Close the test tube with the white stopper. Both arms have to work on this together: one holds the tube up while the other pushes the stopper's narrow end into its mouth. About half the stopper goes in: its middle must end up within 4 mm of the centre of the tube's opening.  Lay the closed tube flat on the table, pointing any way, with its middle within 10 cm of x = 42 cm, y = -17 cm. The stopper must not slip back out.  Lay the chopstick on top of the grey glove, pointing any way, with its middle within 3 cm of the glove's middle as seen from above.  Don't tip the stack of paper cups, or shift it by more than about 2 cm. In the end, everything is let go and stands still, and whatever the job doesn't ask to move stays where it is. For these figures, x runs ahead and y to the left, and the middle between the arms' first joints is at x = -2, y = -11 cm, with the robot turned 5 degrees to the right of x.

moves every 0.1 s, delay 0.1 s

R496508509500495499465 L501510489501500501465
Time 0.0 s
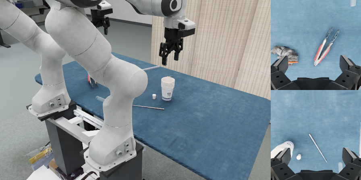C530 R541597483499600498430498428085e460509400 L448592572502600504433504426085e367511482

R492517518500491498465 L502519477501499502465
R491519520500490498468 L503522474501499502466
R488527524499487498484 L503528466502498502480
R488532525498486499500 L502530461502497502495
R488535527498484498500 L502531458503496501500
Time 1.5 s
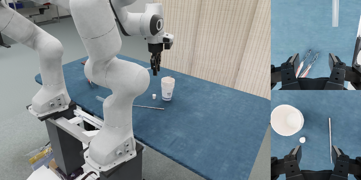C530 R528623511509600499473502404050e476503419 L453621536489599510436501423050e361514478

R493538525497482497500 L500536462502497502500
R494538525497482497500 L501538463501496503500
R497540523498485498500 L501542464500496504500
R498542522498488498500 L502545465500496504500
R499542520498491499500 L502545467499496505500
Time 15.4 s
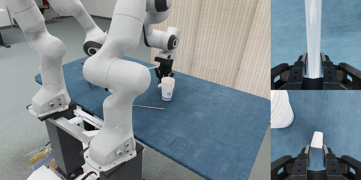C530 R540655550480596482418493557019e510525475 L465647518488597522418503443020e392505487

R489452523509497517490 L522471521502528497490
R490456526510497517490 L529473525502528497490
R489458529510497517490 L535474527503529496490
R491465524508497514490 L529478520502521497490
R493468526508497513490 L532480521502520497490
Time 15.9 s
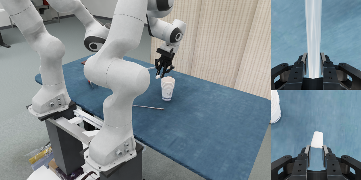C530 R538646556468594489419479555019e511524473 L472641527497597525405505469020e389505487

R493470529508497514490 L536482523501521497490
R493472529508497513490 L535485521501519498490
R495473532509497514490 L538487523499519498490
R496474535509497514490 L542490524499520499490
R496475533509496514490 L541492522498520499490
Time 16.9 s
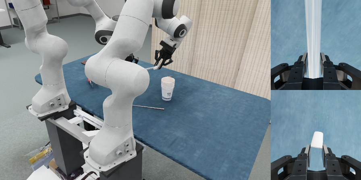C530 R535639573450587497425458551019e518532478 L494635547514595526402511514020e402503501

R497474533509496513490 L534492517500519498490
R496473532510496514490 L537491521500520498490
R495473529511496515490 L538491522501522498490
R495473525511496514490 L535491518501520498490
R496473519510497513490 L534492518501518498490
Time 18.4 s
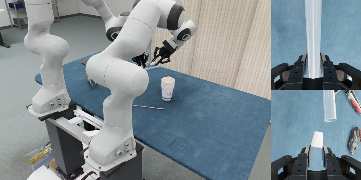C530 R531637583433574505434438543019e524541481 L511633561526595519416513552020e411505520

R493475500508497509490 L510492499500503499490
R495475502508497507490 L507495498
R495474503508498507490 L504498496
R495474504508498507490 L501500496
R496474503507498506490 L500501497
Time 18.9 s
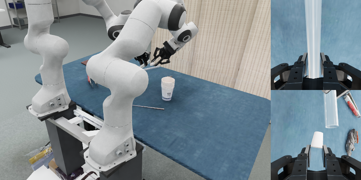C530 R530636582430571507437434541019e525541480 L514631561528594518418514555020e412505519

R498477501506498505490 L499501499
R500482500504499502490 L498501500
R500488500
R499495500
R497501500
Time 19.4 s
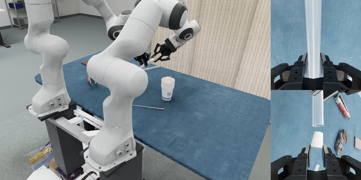C530 R530630583427568510439429536019e526540479 L514631561528594518418514555020e412505519

R497504499
R498505499
R500504499
R501503501
R502501502
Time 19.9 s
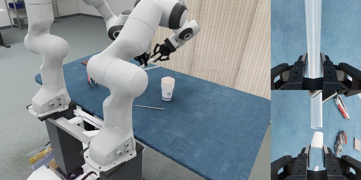C530 R529630582427567509440429537019e526539479 L514631561528594518417514555020e412505519

R502501502
R502501502
R502501502
R502501502
R501501502
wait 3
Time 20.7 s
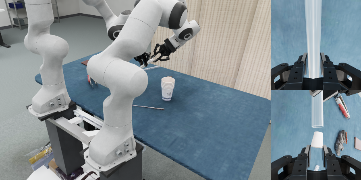C530 R529631582427568509439430537019e526539479 L514631561528594518417514555020e412505519

hold
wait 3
R500498500503496498490
R499497500505492496490
R499497499506490495490
R499498498506489494490
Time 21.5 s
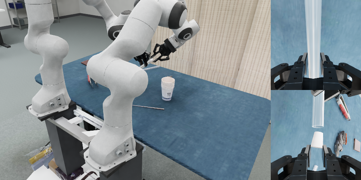C530 R529630583427568509437429530019e525539479 L514631561528594518417514555020e412505519

R501500497504492494490
R503502495501494495490
R504503494500496495490
R504504493499497496490
R504504493498497496490
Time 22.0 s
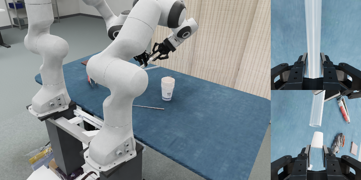C530 R528629584428569509434429524019e524538479 L514631561528594518417514555020e412505519

R504504493498497496490
R503502494498498497490
R501500497
hold
hold
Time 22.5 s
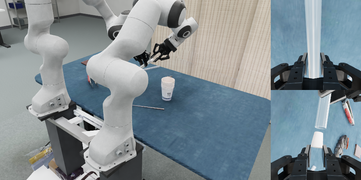C530 R529630582431572506431431523019e524538479 L514631561528594518417514555020e412505519

R498500499
R498500499
hold
hold
hold
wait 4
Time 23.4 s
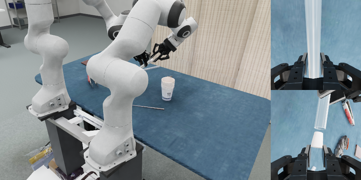C530 R529630582431572506431431524019e524538479 L514631561528594518417514555020e412505519

hold
R499501500
R497502499
R497502499
R498501500
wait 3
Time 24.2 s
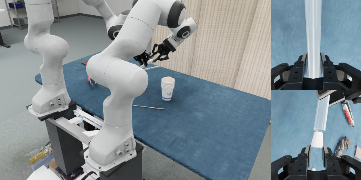C530 R528631581430571505431431524019e524537479 L514631561528594518417514555020e412505519

R498500497
R496501494
R495501492
R494501492
R494500492
R494500492
R494500492
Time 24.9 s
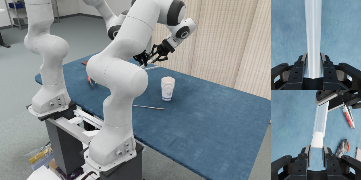C530 R526631579431572504431432525019e523535478 L514632561527595518417514555020e412505519

R495500492
R497500495503500501490
R497500496503500501490
R497500496503500502490
R497500497503499502490
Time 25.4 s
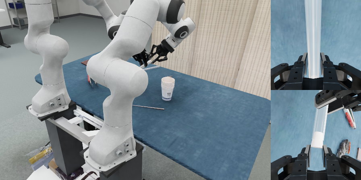C530 R525631578432573505430433525019e522533476 L514632560527595518418513555020e412505519

R497500497503499502490
R497500497503499502490
R497500497502499502490
R497500497
R497500497
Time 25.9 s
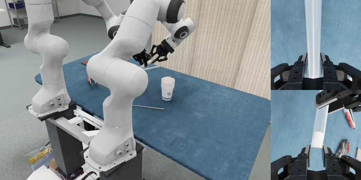C530 R525631577431572506431432524019e522533476 L514632560527595518418513555020e412505519

R497500498 L500499502
R497500498 L501499502
R498499498 L501498502
R498499498 L501498502
R498499498 L501498503
R498499498 L501498503
R498499498 L501498502
R498499498 L501498502
R498499498 L501498502
R498499498 L501498502
R498499499499500500521 L501498502
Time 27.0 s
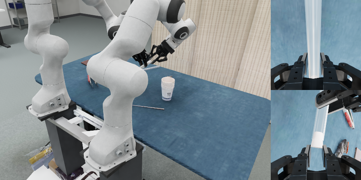C530 R525631577431572507431431523019e522533476 L514632560527595518418513555020e412505519

R499499500499500500521 L501498502
R499499500499500500521 L501498502
R502498503500500500512
R516490513 L500502497
R529483522 L500503496
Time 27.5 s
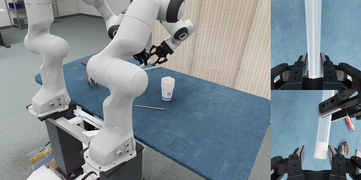C530 R524632575430571505432431524040e522533475 L514631562528594519417514554020e411505519

R535480525 L500503495
R544478520500501497500 L500503495
R549481513499501495500 L500503496
R550484506498501494500 L500503496
R549486495497501492500 L499510498500497502490
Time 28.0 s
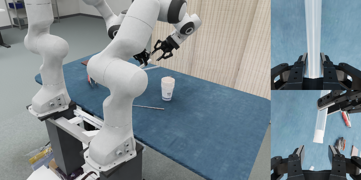C530 R533623577431572507431431522040e524533475 L514631561528594519417514555020e411505519

R547487487497500490500 L498517499500492503490
R544486480497500489500 L497523499500489504490
R542483476497500489500 L498530501499486505490
R541481472498499489500 L500533502498485506490
R539481469498499488500 L503535504498484506490
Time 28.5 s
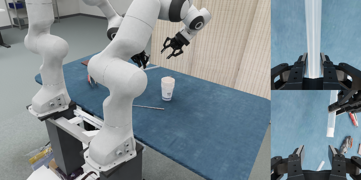C530 R549617569437577507426437524040e525530470 L511637560522595522411510545020e414506522

R539482467497499488500 L506535505499483507490
R538482466497499488500 L507535506499483507490
R537482467497499489500 L507535506500483507490
R538482467498499489500 L507534507500485506490
R538482468498499489500 L507532507501487505490
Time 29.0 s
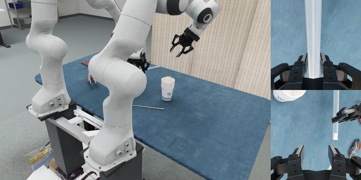C530 R561611556445583507420445525040e523524464 L510647559510597524403503526020e420510529

R539482468497499488500 L507531508501489504490
R539482468497499488500 L506531508502492503490
R539481468497499488500 L506530508502495502490
R539481468497499489500 L506530508502497502490
R539480468497499489500 L506530507
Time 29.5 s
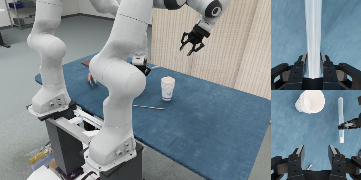C530 R572604543454588506415454525040e520519458 L509656559505597524402500517020e427514534

R539480468497499489500 L507531507
R538481470497499489500 L508530507
R530485479497499491500 L509525506
R527487483497499492500 L509518506
R524489486497499492500 L509512506
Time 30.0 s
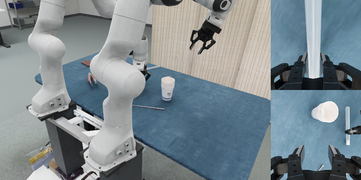C530 R582599533460592505412460525040e519516453 L509663560503597524401498517020e431518537

R524490487497499492500 L509508506
R523490488498499493500 L508506506
R521491490498500493500 L508506506
R520492492498500493500 L507507505
R519492493497500493500 L505506503
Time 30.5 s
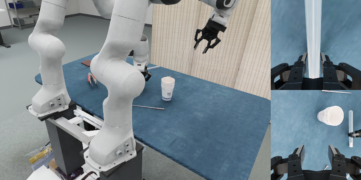C530 R586597528463593505410463525040e518515451 L510664561503597526401499516020e432519538

R519493494497499493500 L503505501
R519493495497499493500 L501502500
R519493495498499493500
R517494497498500494500
R516494499498500494500
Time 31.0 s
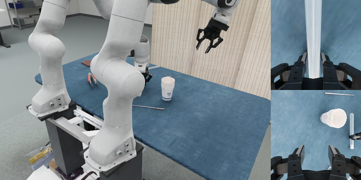C530 R588595525465594505410465525040e518514450 L512666561503597526401499516020e434520539

R515495500498500495500
R514496501498500495500
R514496501498499495500
R514496501498499495500
R513496503498500495500
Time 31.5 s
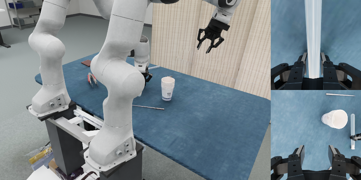C530 R589595524466594504409466525040e517514450 L512666561503597526401499516020e434520539

R511496505499500496500
R508497506
R504499506
R502502505
R501504504
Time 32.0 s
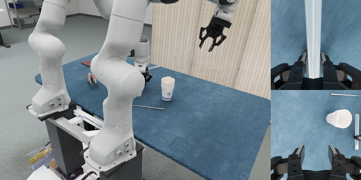C530 R592593525470595503408470524040e518514450 L512666561503597526401499516020e434520539

R501504502
R502503501
R502502500
hold
hold
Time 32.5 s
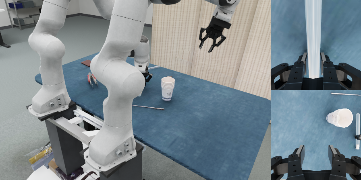C530 R592595525470595503408470525040e518514451 L512666561503597526401499516020e434520539

R499498500
R498498500
R498499500
R498499499
R498499499
R499499498
R499499498
R499499498
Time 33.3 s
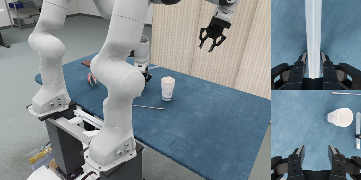C530 R592594526470595503408470525040e518515451 L511666561503597526401499516020e434520539

R498499499
R498499499
R498499499 L501499501500500500520
R498499499 L501499501500500500520
R498499499 L501499501500500500520
R498499499 L501499501500500500513
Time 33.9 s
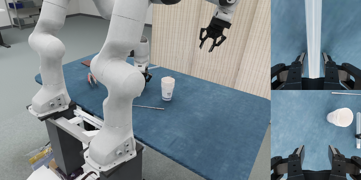C530 R592594526470595503408470526040e518515451 L511666561503597526401499516038e433519539

R498499499 L501479498
R498500499 L502460495
R498500499 L501447488499495499500
L497441485499491500500
L493446479498484500500
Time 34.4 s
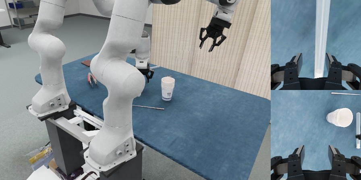C530 R592594525470595503408470525040e518514451 L514655557505597524401503510040e429515534

L492454475497480501500
L493463470496477500500
L495469466496475500500
L497472463495474499500
L498473460495473499500
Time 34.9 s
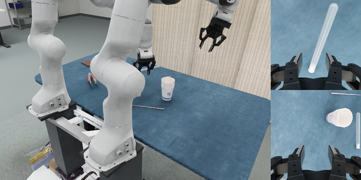C530 R592594525470595503408470526040e518514451 L514640546501598521402505482040e420508523

L499473459495473499500
L500472460495473499500
L501475460495474499500
L503478461495474499500
L504484461494473499500
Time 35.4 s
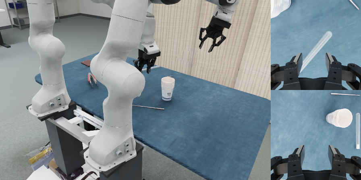C530 R592594525470595502408470526040e518514451 L513631531498599516414507449040e416506515

L505489460494473499500
L506496460493473498500
L506501460493473499500
L506508460493474499500
L506515460492474499500
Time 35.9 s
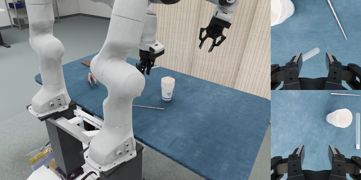C530 R592594525470595502408470526040e518514451 L514630519498599511434507425040e415505512

L507523461492475499500
L507528464491478499500
L508529468491481499500
L508523477493488499500
L508520481494490500500
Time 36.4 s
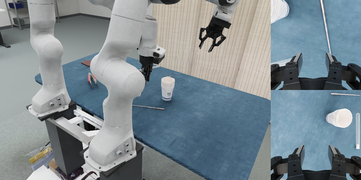C530 R592594525470595502408470525040e518514451 L514636507499600506460505408040e418506513

L508517483495491500500
L508516484495492499500
L508516485496493499500
L507516487496494499500
L507515488496494500500
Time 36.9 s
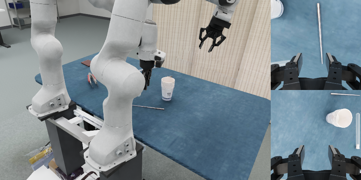C530 R592594525470595502408470525040e518514451 L515639504499600503470503405040e421507514

L507515490497495500500
L508515490497495500500
L508513492497497500500
L507511493497498500500
L507509495
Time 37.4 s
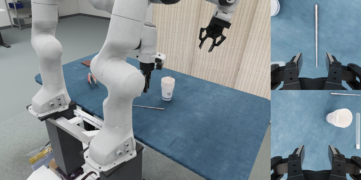C530 R592594525470595503408470525040e518514451 L515642501499600501476501403040e423508515

L507508496
L507508496
L507508496
L506507496
L506505497
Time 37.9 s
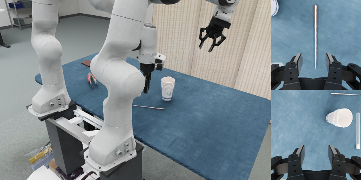C530 R592594525470595503408470525040e518514451 L515643500500600500477500403040e424509516

L506502498
L505499500
L504498500
L501498501
L499498501
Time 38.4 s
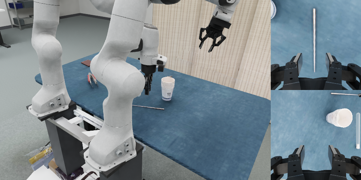C530 R592594525470595503408470525040e518514451 L517644500500600499476499403040e426510517

L498499501
L497499501
L497499501
L497499501
L497499501
L497499501
L498499501
L498499501
L499498500
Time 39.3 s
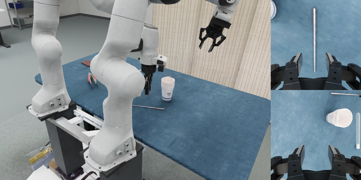C530 R592594525470595503408470525040e518514451 L517644500499600499476499403040e427510517

L499498500
L502511499501500500492
L505524498501500500492
L507537496500499500493
L510546493
L513546491496499500500
L514542492496500499500
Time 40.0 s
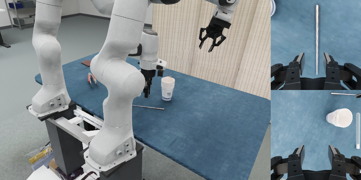C530 R592594525470595503408470525040e518514451 L516653500499600503477503403032e431513519

L514535493496500499500
L512529494497500499500
L511523495497500498500
L510519495497499498500
L510516495498499498500
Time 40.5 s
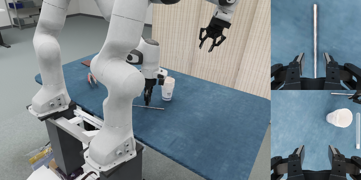C530 R592594525470595503408470526040e518514451 L518662500498600502477501403032e439518522

L509516495
L509514495
L509514495497500498500
L509515495497500498500
L509513496497500498500
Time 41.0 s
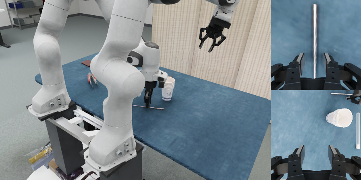C530 R592594525470595503408470525040e518514451 L518665500498600502477501403032e441520522

L508511496497500498500
L508509496
L508507496
L508506496
L508506496
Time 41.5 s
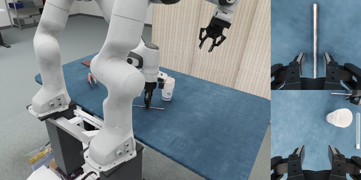C530 R592594525470595503408470525040e518514451 L518666500498600501477501403032e442521522

L507506497
L505506498
L503504499
hold
hold
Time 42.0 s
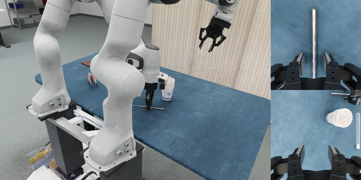C530 R592594525470595503408470525040e518514451 L520667499500600500477500403032e444522523

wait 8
L501501499500500500468
L501501499500500500468
L501501500500500500469
L500502503500499501483
L499502502500499501495
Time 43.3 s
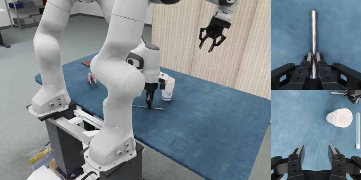C530 R592594525470595503408470525040e518514451 L521667498500600500477500403006e444522523

L498502501500500501494
L497502500500500501494
L497502500
L497502500
L497502500
L497502500
L497481500
L496460501500499501494
L496436503500498501494
L495414506501497500494
